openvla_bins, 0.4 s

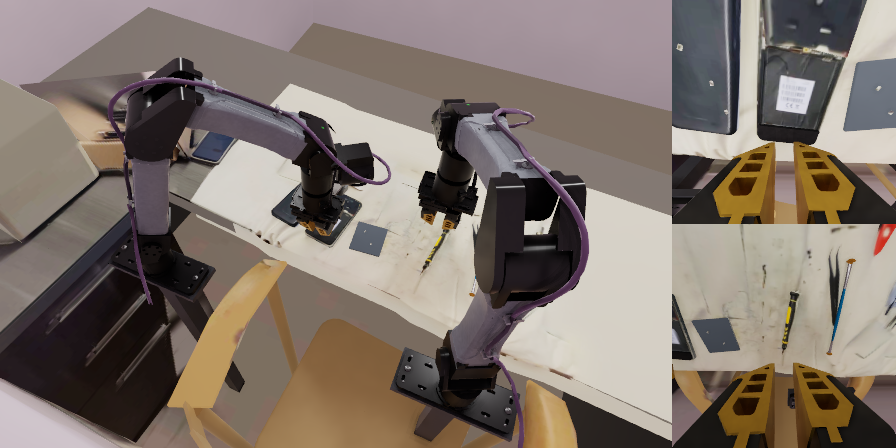R 196 -7 842, 0 59 81, 92 32 -23, 14. L -37 7 927, -2 58 82, 92 33 -22, 13. Camera 798, 0 -58 -82

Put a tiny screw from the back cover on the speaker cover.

128 128 128 128 128 128 35 104 103 149 128 127 125 36
